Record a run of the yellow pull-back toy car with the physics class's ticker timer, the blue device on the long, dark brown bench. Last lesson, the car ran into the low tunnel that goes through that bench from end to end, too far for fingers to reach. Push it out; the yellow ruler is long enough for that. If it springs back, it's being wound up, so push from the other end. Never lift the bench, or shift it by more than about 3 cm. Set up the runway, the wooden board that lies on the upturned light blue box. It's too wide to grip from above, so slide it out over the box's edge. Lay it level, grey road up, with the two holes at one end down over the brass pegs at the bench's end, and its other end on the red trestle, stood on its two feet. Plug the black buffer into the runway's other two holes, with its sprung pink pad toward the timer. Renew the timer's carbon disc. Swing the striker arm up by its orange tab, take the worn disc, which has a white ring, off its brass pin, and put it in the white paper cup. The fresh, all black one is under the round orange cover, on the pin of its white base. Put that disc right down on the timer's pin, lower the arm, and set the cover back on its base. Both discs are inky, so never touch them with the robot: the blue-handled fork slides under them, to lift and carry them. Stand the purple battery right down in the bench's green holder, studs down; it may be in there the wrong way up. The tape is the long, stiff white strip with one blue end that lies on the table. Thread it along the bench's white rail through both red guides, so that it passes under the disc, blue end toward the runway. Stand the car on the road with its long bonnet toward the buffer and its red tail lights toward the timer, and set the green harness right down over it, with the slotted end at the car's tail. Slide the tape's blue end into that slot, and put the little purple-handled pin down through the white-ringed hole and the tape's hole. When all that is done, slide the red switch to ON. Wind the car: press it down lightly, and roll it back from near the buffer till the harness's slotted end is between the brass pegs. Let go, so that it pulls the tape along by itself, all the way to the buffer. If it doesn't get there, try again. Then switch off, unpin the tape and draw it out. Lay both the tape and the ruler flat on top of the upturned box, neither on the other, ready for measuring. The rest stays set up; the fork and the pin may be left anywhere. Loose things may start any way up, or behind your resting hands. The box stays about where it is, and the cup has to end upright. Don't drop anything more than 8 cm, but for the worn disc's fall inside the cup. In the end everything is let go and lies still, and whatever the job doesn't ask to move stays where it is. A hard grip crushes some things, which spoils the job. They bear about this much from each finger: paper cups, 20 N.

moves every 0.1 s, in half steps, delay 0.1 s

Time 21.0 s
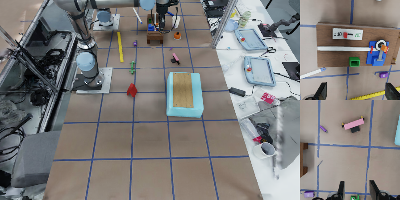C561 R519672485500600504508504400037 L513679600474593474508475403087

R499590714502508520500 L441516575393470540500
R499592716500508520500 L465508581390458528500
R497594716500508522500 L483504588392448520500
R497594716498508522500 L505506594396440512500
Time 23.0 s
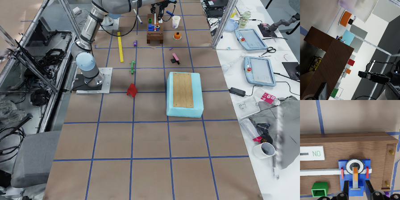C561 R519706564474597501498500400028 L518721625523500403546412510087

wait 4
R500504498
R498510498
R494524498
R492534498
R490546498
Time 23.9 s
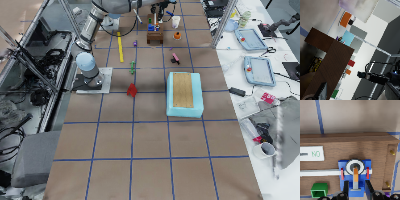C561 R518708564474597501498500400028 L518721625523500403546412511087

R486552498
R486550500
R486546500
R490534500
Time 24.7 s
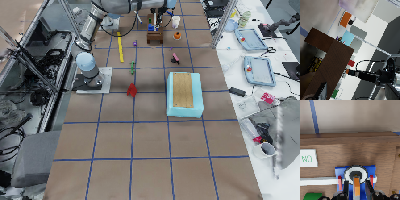C561 R516718564474597501498500400028 L518721625523500403546412511087

R498500500500500500472
R500498500500500500472
hold
R500498500500500500482
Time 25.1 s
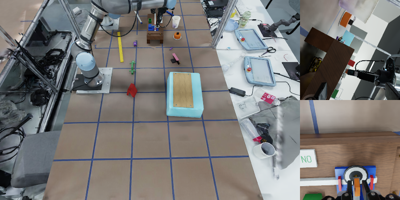C561 R516718564474596501498500400014 L518721625523500403546412511087

R500498500500500500492
R500498500500500500492
R500498500500500498492
R500496500
R500496500500500494492
R500494500500500490492
R500494500500500486492
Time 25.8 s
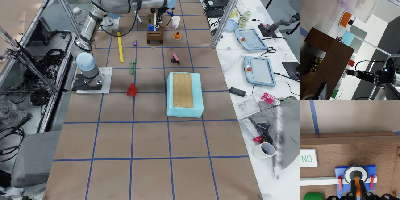C561 R516718564475597500498500400009 L518721625523500403546412511087

R498492500500500482492
R498492500500500478492
R498490500500500474492
R498488500500500470492
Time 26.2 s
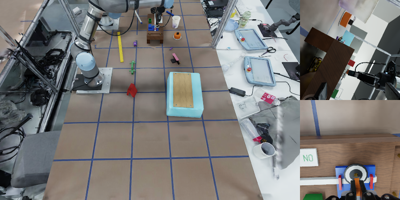C561 R515717564481598500498500400009 L518721625523500403546412511087

R498488500500500468492
R496486500500500466492
R496486500499500464492
R496486500499500464492
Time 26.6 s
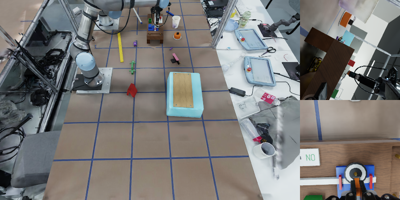C561 R515715564494600500498500400009 L518721625523500403546412511087

R496486500499500464492
R494486500499500464492
R494486500499500464492
R494486500499502464492
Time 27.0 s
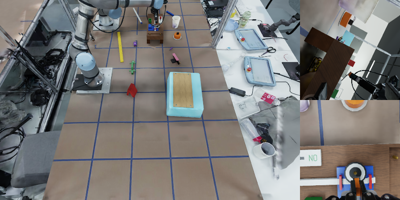C561 R514714564509600499498500400009 L518721625523500403546412511087

R492486500499502462492
R492488500499502462492
R492488500499500462492
R492488500499500462492
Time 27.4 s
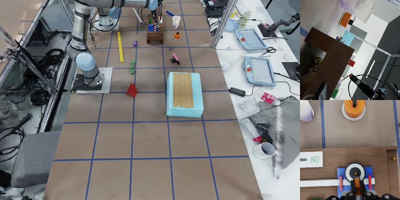C561 R513712564524597499497500400009 L518721625523500403546412511087

R490488500499500464492
R490488500499500464492
R490488500499500464492
R488490500499500464492
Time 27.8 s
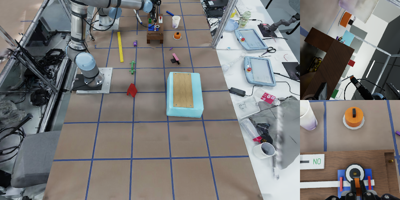C561 R512711564538592499498500400009 L518721625523500403546412511087

R488490500499500464492
R488490500499500462492
R488490500499500462492
R488490500499500462492
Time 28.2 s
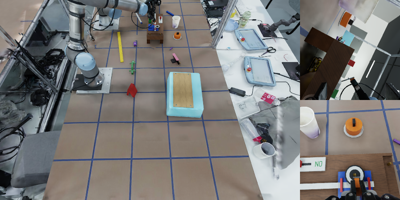C561 R510709564552586498498499400009 L518721625523500403546412511087

R486492500499500464492
R488492500499500464492
R488492500499500464492
R488494500500500466492
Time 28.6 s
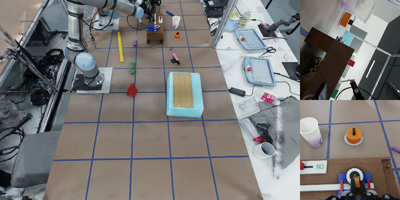C561 R508709564564577498498499400009 L518721625523500403546412511087

R488494500500500468492
R490496500500500470492
R492496500500500474492
R494496500500500478492
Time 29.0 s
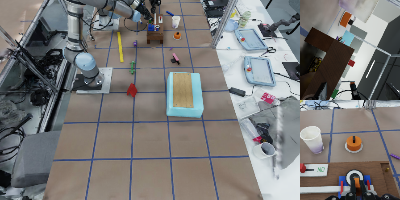C561 R507708564574568498498499400009 L518721625523500403546412511087

R494496500500500482492
R496498500502500488492
R498498500502500490492
R500498500502500494492
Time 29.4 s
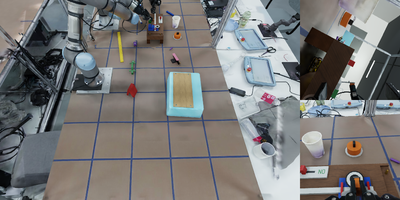C561 R506708564578562498498500400009 L518721625523500403546412511087

hold
hold
hold
hold
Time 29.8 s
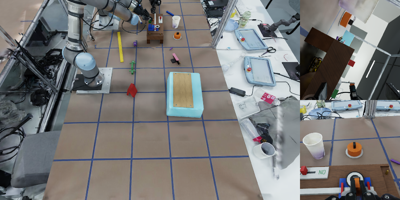C561 R506708564580561499498500400009 L518721625523500403546412511087

hold
R502498500500502500518
R500498500500502500518
R500498500500500500518
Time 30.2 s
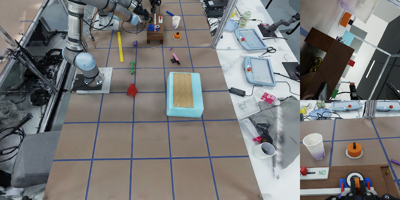C561 R506708564580560499498500400009 L518721625523500403546412511087

R500500500498500500518
R492500500498500502513
R486496500
R472486500
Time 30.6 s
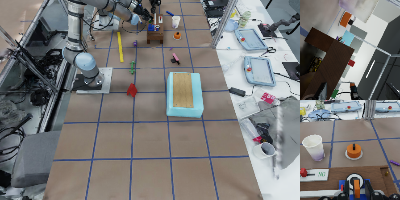C561 R506707564580560498497500400027 L518721625523500403546412511087

R460474501
R450468501
R444464501
R448468501
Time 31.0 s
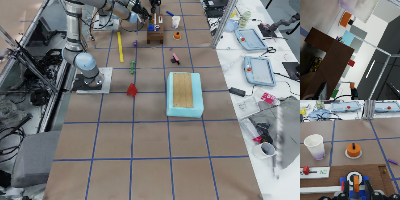C561 R502704564580560497497500400027 L518721625523500403546412511087

R456474501
R470484500
R480492500
R488496498
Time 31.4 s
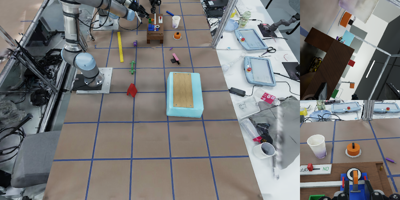C561 R497700564580560497497500400027 L518721625523500403546412511087

R492500498
R496502498
hold
hold
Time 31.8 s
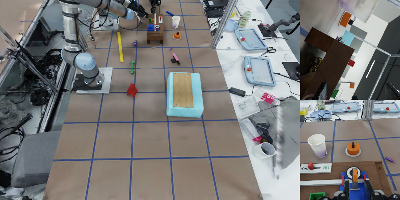C561 R496700564580560497497500400027 L518721625523500403546412511087

hold
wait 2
R496506492496496502524 L500486500
R492510482490492504524 L500472500
R475522458474482512524 L500448500504504498460
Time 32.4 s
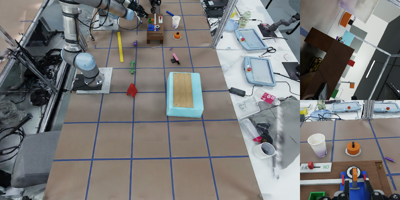C561 R496700564580561498498499400027 L518721625523500403546412510087

R463530437462474519524 L500430498506508494460
R443546405444460531513 L502422494518522484460
R428558381433450539500 L504422490526532476490
R412566361425440545500 L508446490539548465469
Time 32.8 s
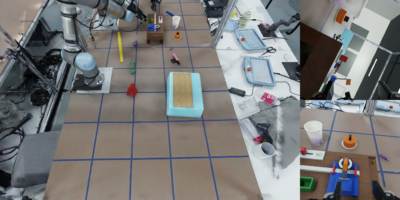C561 R492704557575566496508485402051 L518714625519503402544410506062

R404572349423434551500 L512470490551560455485
R394574342425428555500 L520496498561568449492
R390574338427424559500 L526514506567574443493
R384574336433418561500 L538528517571576443500
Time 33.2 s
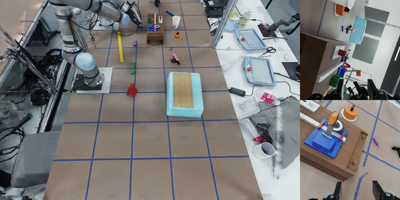C561 R481712540562578492539460417050 L519709624499520402527406480039

R380574334439416565500 L546536527575578441500
R376572334447412567500 L561548539577576441500
R372572336453410569500 L573558547579574441500
R370568338463410569500 L589570557583572441500
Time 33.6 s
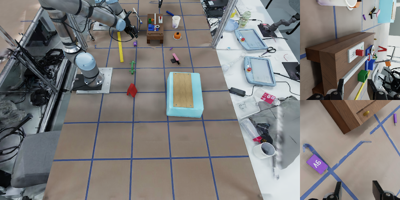C561 R467721520543589487574457448050 L524714626478551417493414449039

R368566342471410568500 L601580565585568441500
R372560354479414566500 L619582572587564439500
R378554364487418562500 L631582578589562439500
R396544386493430554500 L639574578587556439500
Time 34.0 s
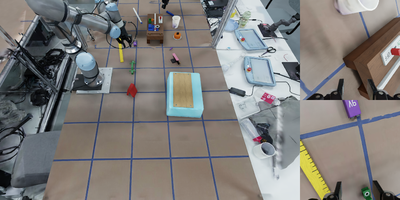C561 R452729501521597486596477486050 L535724633475581448456442431039

R413536405497442544500 L643566576583550441500
R437526433500458532500 L627552566571540449500
R457516457500472522500 L611540556561532457500
R474510474500484512500 L581526539544522469500
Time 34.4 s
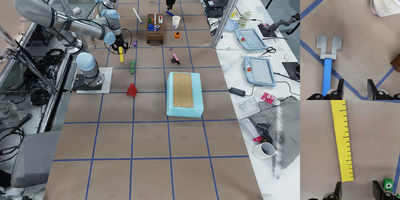C561 R441733489505599487599496511050 L551732643489598483431481430039

R486506486500492506500 L554518525530514480500
R492502492 L532512514518508490500
R496502496 L516508506510504494500
L508506502
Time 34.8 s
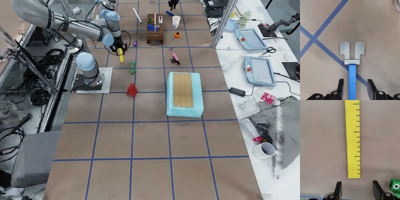C561 R438734487502599488599500516050 L559734647499600499425498434039

L502506500
L500506500
L500504500
hold
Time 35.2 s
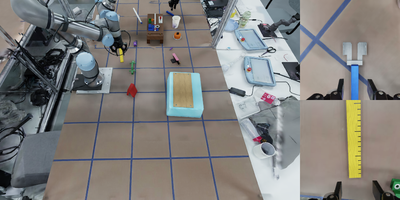C561 R438734487502599488599500517050 L560734647500600500425500434039

hold
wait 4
R500504500
R502510500
R502524498
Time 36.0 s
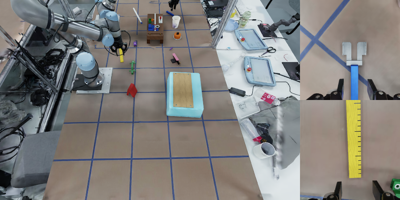C561 R438734487502599488599500516050 L560735647500600500425500434039

R500536496
R500552492
R502564490
R502566490
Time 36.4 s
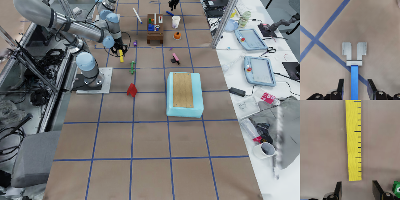C561 R438738486502599488599500516050 L560735647500600500425500434039

R502564490
R500554492
R500542494
R500530496
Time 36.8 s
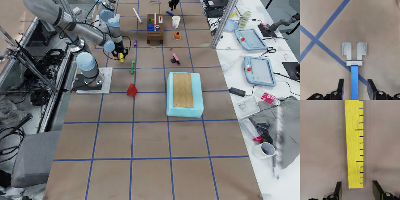C561 R439746485502599488599500516050 L560735647500600500425500434039

R500518498
R500510498
R500506498
R500504498500500502460
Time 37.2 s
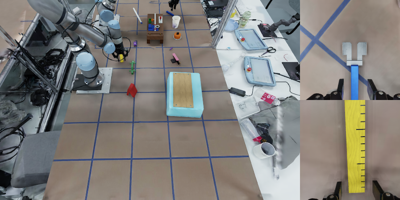C561 R439748485502599488599500516050 L560735647500600500425500434039

R500502498500500502460
R500502500500500502460
hold
R500500500500500500460
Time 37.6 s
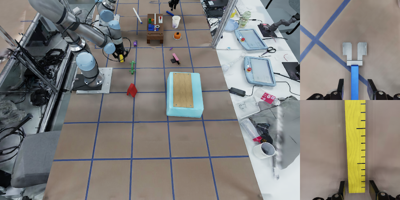C561 R439749485502599488599500516033 L560735647500600500425500434039

R500498502500500500475
R500498500500500500475
R500498500500500500475
R500492500
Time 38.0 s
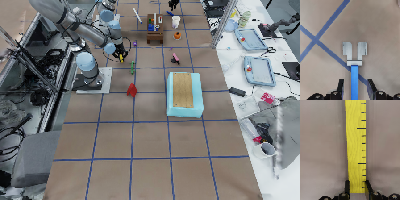C561 R439749485501599488599501516025 L560734647500600500425500434039

R500488500
R504474494
R510460488
R525444466
